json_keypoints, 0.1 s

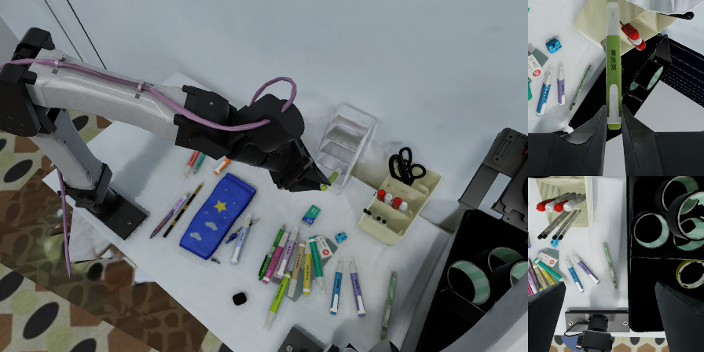R 281 -354 318, 49 -1 -87, 1 -100 1, 87. L 255 -111 197, 56 -51 -66, 57 -34 75, 13. Camera -36 -187 717, 40 28 -87, 58 -82 0
{"right": {"points": [221.8, -352.9, 422.2, 280.2, -300.2, 316.9, 281.3, -407.2, 318.4]}, "left": {"points": [188.3, -50.0, 276.1, 264.4, -116.3, 209.2, 245.7, -105.1, 184.9]}}

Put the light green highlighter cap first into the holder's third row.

{"right": {"points": [221.8, -352.9, 422.2, 280.3, -300.2, 317.0, 281.4, -407.2, 318.4]}, "left": {"points": [199.7, -53.3, 259.7, 275.6, -113.2, 188.0, 263.9, -106.8, 173.1]}}
